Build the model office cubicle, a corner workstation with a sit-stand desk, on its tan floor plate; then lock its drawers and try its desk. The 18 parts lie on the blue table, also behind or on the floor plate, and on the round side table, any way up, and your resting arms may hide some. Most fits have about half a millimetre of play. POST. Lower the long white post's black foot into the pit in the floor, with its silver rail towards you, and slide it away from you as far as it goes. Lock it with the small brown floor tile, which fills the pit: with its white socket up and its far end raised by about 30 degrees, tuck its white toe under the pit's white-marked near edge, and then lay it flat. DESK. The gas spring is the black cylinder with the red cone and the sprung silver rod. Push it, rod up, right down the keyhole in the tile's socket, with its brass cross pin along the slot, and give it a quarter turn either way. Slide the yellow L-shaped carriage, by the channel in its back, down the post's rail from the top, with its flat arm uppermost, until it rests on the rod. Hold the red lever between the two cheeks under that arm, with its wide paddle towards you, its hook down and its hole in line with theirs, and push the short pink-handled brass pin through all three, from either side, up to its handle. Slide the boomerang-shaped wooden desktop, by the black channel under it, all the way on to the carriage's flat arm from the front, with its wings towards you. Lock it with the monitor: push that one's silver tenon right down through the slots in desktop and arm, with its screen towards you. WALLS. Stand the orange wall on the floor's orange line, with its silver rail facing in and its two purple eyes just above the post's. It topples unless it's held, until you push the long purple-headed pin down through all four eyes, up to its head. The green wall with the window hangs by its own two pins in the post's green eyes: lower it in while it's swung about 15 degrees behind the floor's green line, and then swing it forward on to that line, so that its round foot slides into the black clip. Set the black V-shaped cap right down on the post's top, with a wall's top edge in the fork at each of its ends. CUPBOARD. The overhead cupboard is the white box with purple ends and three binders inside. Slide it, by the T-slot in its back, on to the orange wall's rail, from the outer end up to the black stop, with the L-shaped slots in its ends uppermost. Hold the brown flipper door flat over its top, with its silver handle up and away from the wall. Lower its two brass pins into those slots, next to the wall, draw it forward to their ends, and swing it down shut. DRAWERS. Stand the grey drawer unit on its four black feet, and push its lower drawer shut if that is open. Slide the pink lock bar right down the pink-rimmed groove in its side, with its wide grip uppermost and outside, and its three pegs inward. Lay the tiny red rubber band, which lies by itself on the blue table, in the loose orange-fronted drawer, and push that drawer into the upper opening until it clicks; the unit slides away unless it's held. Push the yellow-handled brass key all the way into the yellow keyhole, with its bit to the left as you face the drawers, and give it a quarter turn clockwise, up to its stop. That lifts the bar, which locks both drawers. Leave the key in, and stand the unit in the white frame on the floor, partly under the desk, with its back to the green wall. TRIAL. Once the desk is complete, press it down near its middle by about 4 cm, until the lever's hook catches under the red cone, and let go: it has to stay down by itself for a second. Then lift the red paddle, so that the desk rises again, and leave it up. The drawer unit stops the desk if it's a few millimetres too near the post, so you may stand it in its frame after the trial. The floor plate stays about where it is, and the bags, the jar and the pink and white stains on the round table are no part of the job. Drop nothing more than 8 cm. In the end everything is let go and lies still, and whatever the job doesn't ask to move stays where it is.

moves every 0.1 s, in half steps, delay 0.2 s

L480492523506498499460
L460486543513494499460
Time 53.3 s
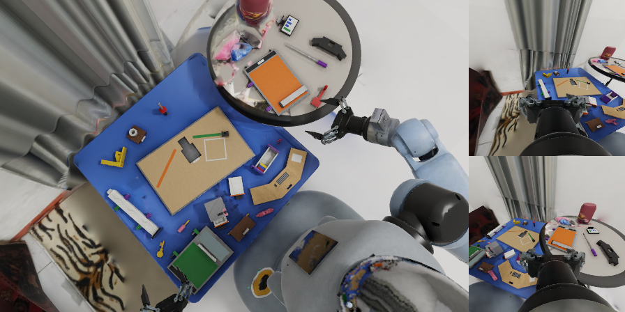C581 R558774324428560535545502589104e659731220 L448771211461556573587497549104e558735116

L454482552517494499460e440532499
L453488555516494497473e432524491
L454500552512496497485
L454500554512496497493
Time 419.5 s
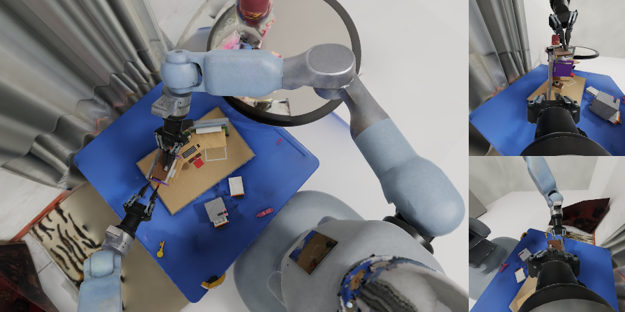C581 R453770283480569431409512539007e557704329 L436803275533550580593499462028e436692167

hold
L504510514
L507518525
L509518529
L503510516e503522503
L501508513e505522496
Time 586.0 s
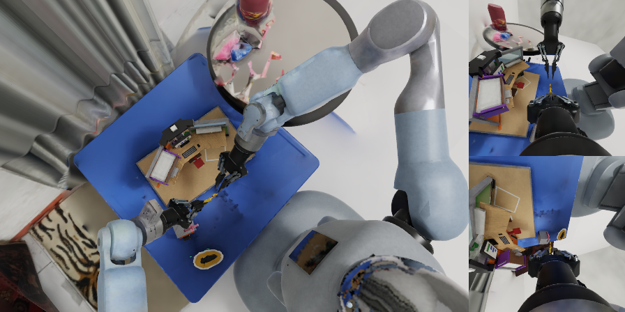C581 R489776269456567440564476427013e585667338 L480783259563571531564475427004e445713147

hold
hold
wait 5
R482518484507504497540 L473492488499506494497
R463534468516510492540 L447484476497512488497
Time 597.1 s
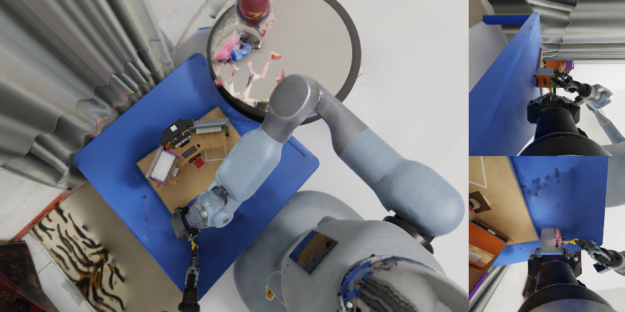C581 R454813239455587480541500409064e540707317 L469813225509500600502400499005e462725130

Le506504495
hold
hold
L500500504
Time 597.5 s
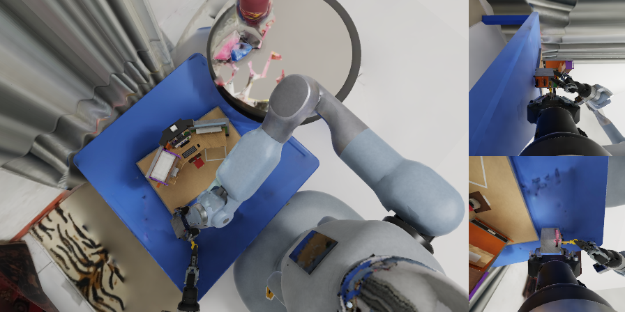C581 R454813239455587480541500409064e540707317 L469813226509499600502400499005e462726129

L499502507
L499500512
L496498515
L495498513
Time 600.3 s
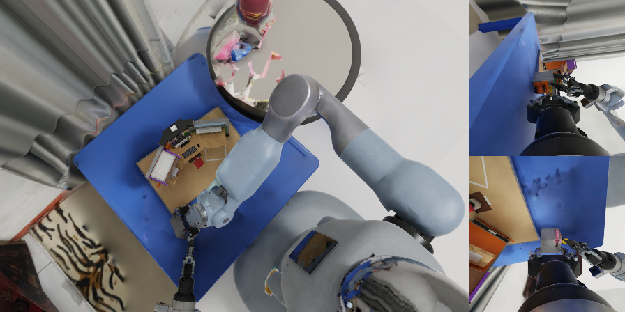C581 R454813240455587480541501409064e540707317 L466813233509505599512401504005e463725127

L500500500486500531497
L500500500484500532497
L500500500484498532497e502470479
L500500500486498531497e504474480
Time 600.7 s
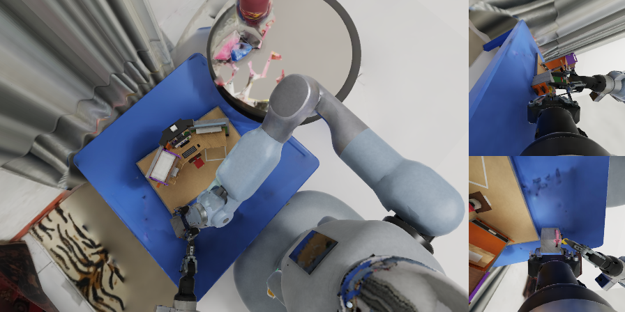C581 R454813240455587480541501409064e540707317 L466814233507518598535408514005e461717124

L500500500486498531497
L500500500486500531497
L498500501486500531497
L498500501486500531497
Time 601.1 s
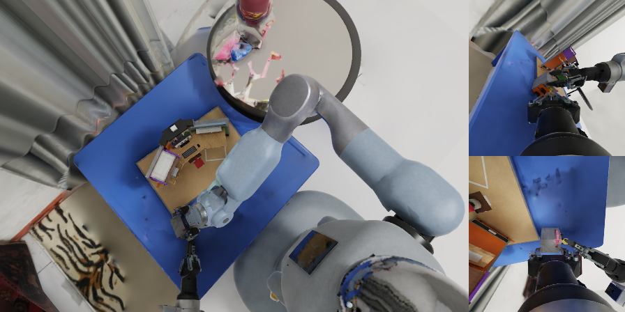C581 R454813240455587480541501409064e540707317 L465814233500530595556421524005e461711120

L500500500486498531497
L500500500484498532497
L499500498484500532497
L497500499486500531497e512500488
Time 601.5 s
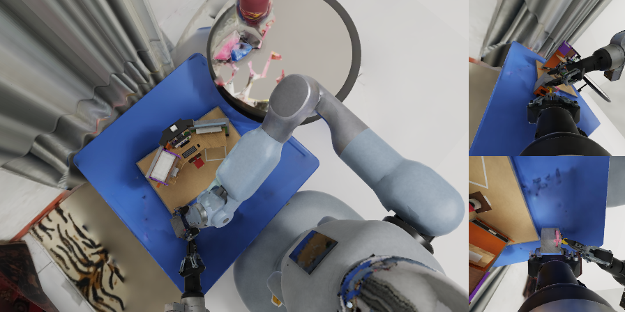C581 R454813240455587480541501409064e540707317 L465815233491540591575443533005e461707119

L498502501486500531497e514506487
L499502498486498531497
L499500498486498531497
L499500498485498529497
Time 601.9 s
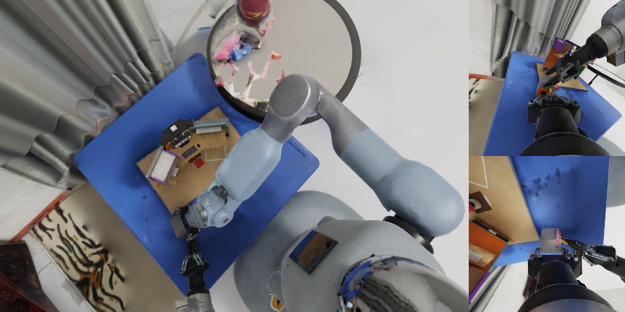C581 R454813240455587480541501409064e540707317 L465815233482546587585464537005e462707117

L499502498485500529497
L499502498486500531497
L499502498486500531497
L499502498486498531497e517530499
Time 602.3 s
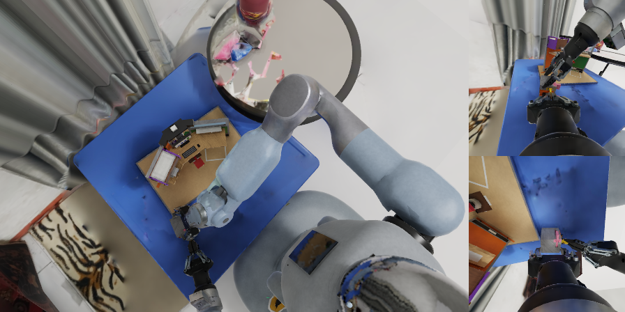C581 R454813240455587480541501409064e540707317 L464815233468550581591492540005e463710118

L499502498484500532497e519534498
L499502498490500518497
hold
hold
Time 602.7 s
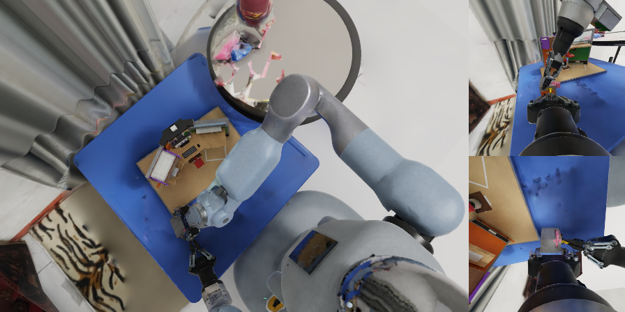C581 R454813240455587480541501409064e540707317 L464815232457550576590516541005e465715118

hold
R502500499500500500514 L500502500500500500514
R502500499500500500514 L500502500500500500509
R500500500500500500512 L500500500500500500506
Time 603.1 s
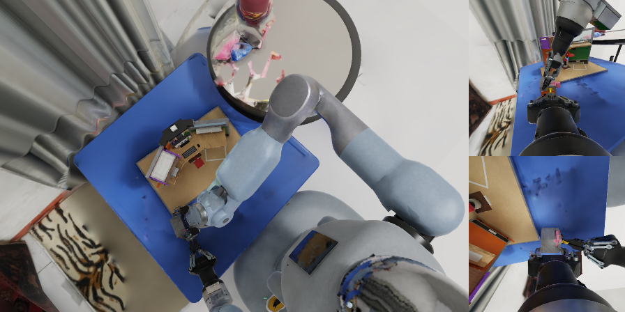C581 R454813240455587480541501409064e540707317 L464815232457550575590517541005e465715118

R491500515
R492500517
R491500519
R491500519
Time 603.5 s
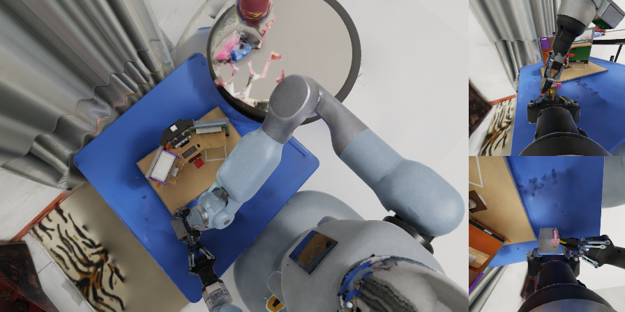C581 R456813237456587478542499409076e540707317 L463815233456549575590517541013e466716118

R491500519
R490500518
R490500518
R493500514
R493500514
R493500514
R493500514
R493500514
R494500511
R497500508
R498500505
hold
R510478507 L510490484
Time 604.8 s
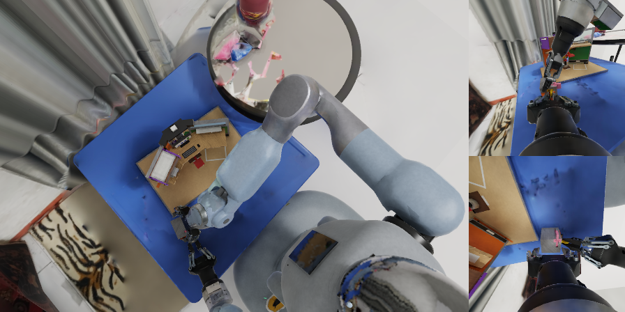C581 R455813239455587480541500409076e540707317 L463815233457549575590517541013e466715118

R521456512 L519480469
R533440514 L524474461
R538438511 L525470462499498498500
R532452507 L520476471
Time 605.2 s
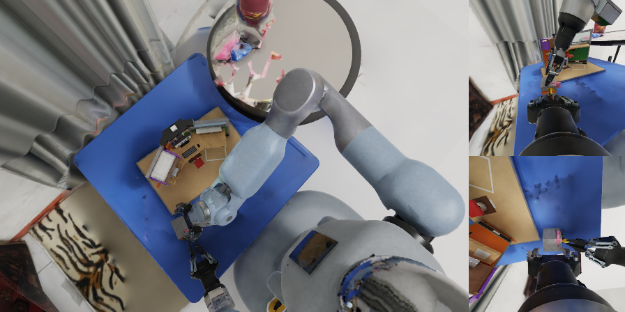C581 R458808241455587480540500409076e543704320 L465812229456549575590517541013e465712117

R540466515502498499500 L522460494496496491488
R554476526e536460530 L518440510492490488488
R558478531e540456530 L518424525494490487494
R559488532 L516434543495492489500
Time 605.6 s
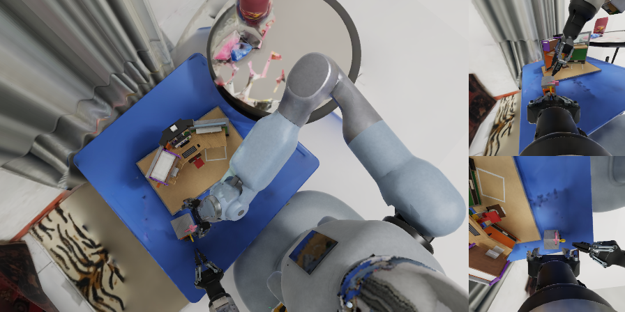C581 R465799245455587481541501409076e549698326 L469806223456554572589516543004e464706115

R562496533 L506440557496492491500
R562502535 L507440567498494492500
R561504532e548472522 L504444571499494494500
R561506532e549472520 L501450574499494494500e509564520
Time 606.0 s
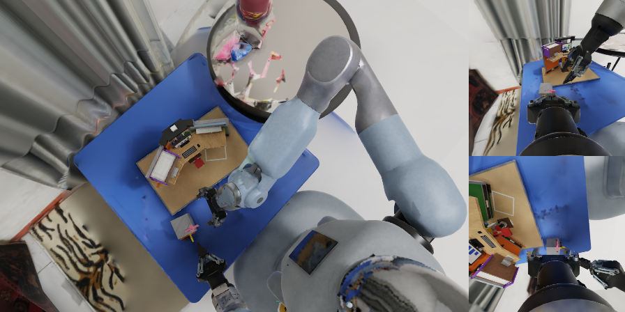C581 R477797253455587481541501409076e559691332 L472795230456562565587512548000e463705115

R561508536 L499452575499494494500e512576525
R538506520 L498468547500496496500
R537506518 L497472550501496497500
R546508527 L494474560497494495500
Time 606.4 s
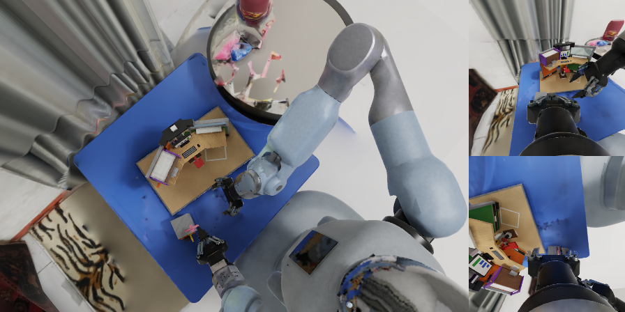C581 R488799260455587481541501409076e570687336 L473787242457566561586509551000e464716120

R560514539 L495462579499494494500
R535506519 L492472550
R535506519 L491476553502496499500
R546508529 L493484561497494495500
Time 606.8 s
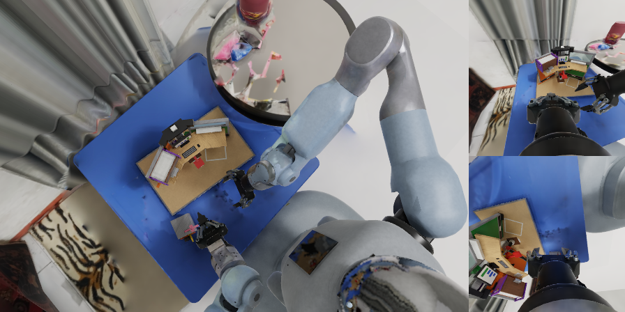C581 R496801266455587481541501409076e579686338 L473784252458570557584507553000e465728128

R562514540 L490472579499494494500
R536506521 L489480549
R535504519 L488484552499496498500
R546504527498498501500 L491492561496494495500e474518593
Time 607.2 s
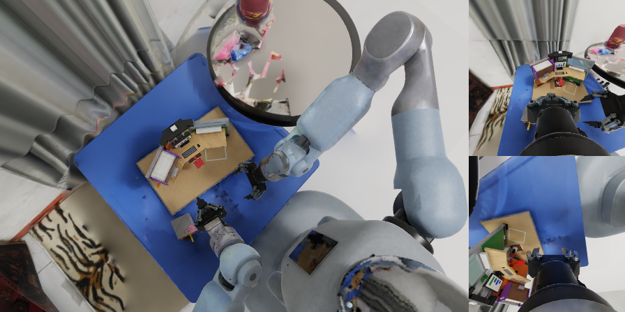C581 R505802272455587481541501409076e589684340 L472780263459573555583505556000e466740141

R560508539e588494495 L486482579497494495500e467510610
R534504522e557502496 L485486549
R512502503 L488494550499496498500
R502498495 L489502562495492494500e421428600
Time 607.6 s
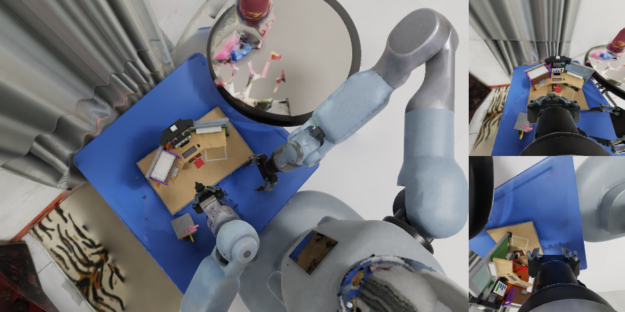C581 R513803278455587480542501409076e601682339 L471778274460576551581504558000e462744157

L486500579494492492500e406402622
L471488551497496503500
L481508546497496499500
L488526550494494492500e495486557
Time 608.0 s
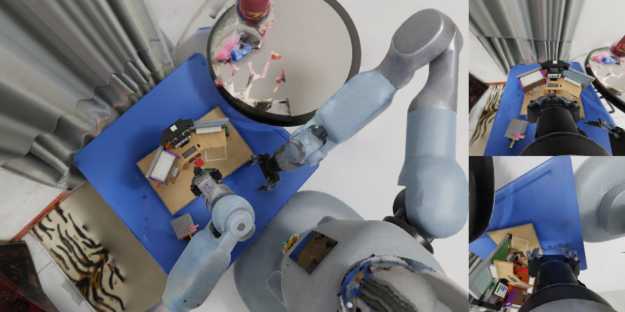C581 R515804279455587480541500409076e604682339 L470778286461579547579501562000e451734176

L483526554494492492500e492480563
L480516542497492497500
L487520528497496497500
L489524518e491482519
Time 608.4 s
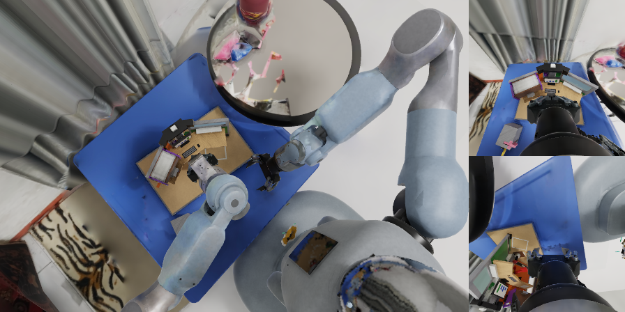C581 R515804278455587480541500409076e604682339 L467782295463582543576500565000e449730186

L488524512497498499500e488476517
L487518510
L492514510499498498500
L495510509
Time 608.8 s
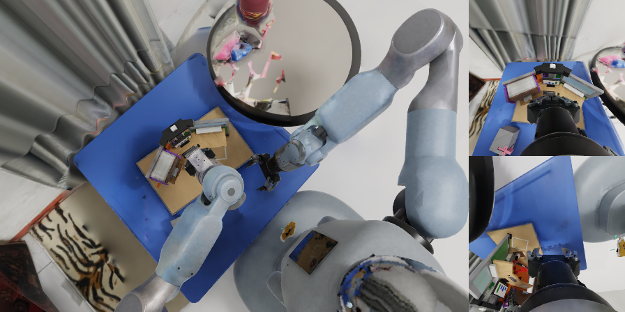C581 R515804278455587480541500409076e604682339 L466787298464584541575500566000e448728189

L495510509e489476514
L495510509e486472517
L491508509498498501500
L492508506
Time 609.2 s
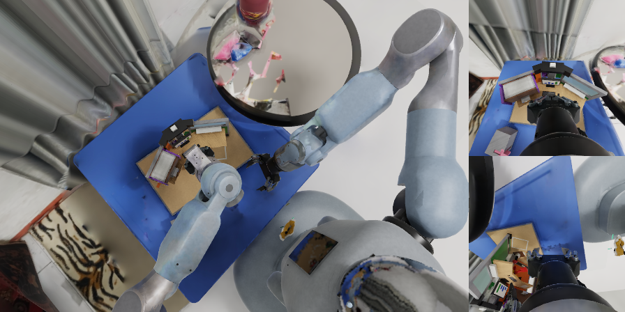C581 R515804278455587480541500409076e604682339 L465789300465584541575499566000e448727191

L496504506
Le494488505
Le494488505
L499496503
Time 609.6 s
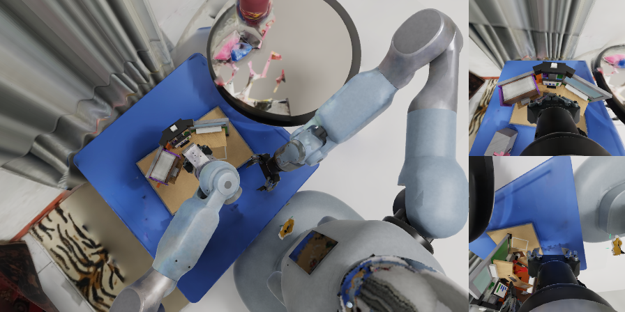C581 R515804278455587480541500409076e604682339 L464791300464585539574500567000e447725192

hold
hold
L503506501504498500500
L504514498508498503500
L504528494
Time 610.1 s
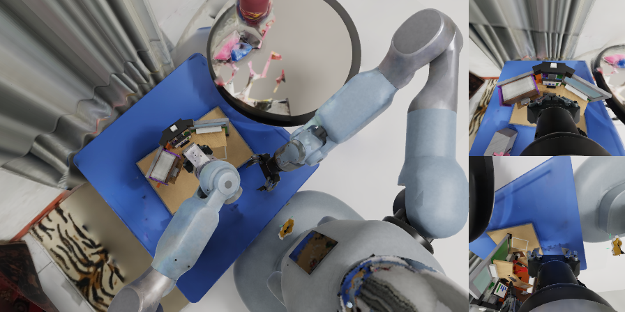C581 R515804278455587480541500409076e604682339 L464791301464584540574500567000e446724193

L505534496e499498503
L501536497e499494507
L498538496
L498530496
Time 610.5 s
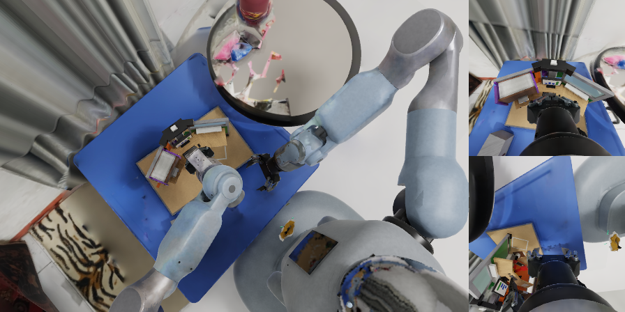C581 R515804278455587480541500409076e604682339 L464795301463582543574498567000e447724192

L500526496
L500524496
L501522497
L501522497e499494507
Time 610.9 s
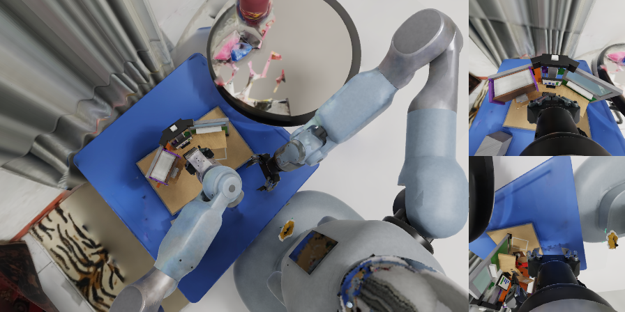C581 R515804278455587480541500409076e604682339 L464799301463582543574498567000e447724192

L501518497e497490508
L500518496
L501518497
L501516497
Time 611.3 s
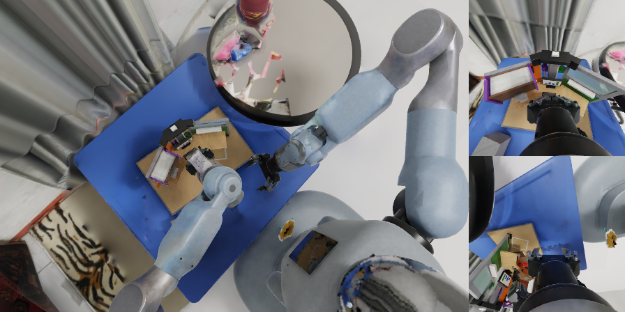C581 R515804278455587480541500409076e604682339 L464802301463582543574498567000e447724193

L501510497
L501508497
L501506497
L501506497
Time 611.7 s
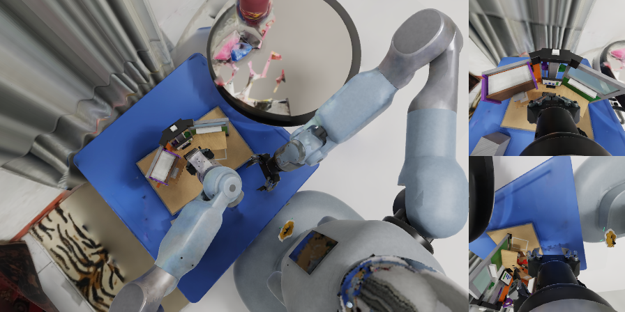C581 R515804278455587480541500409076e604682339 L464803301463582543574499567000e447724193

L501506497
L501506497
L501506497
L501506497
L501504497
L501504497
L501504497
L501504497
L501504497
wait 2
L500482500
L500462500
L521458484503502501540
L539464469503504503540
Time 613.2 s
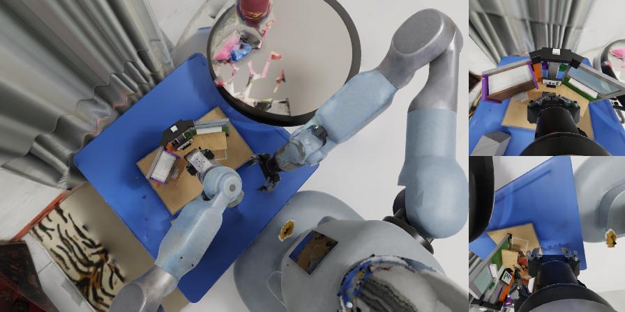C581 R515804278455587480541500409076e604682339 L464803300463583542574499568000e447724193

L535482475503504501538
L537490474502504499519
L539492460501502502507
L547492459500504500500
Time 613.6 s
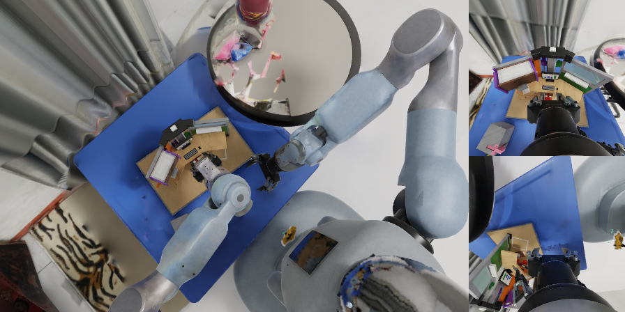C581 R515804278455587480541500409076e604682339 L470798294463583542575499566042e446724190

L545508459502508499500e497498484
L533518461503508501500e495496480
L528522461500508500500
L517508484
